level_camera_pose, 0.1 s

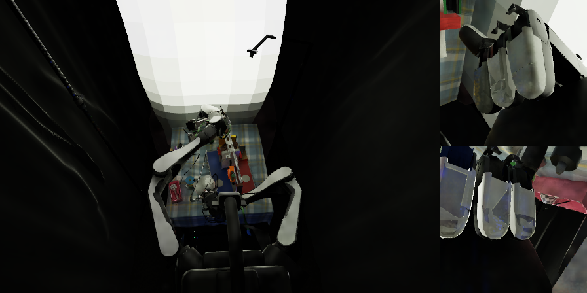R -62 1134 408, -39 91 -11, 27 0 -96, 47, tips 40 110 71, 45 42 84, 26 79 3, 39 82 -12, 57 74 -22. L -52 1016 720, 2 100 -9, -17 9 98, 38, tips 22 -104 81, 24 -45 87, 19 -76 14, 35 -76 4, 52 -75 -7. Camera 1162, 1 85 52, 100 -1 0
R484784352461591489527500404047t500500500i500500500m500500500r500500500l500500500 L487754430502600491483509598038t500500500i500500500m500500500r500500500l500500500

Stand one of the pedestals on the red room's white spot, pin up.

R481784353457589486530500404041t500499500i500501500 L487754430502600491483509598044
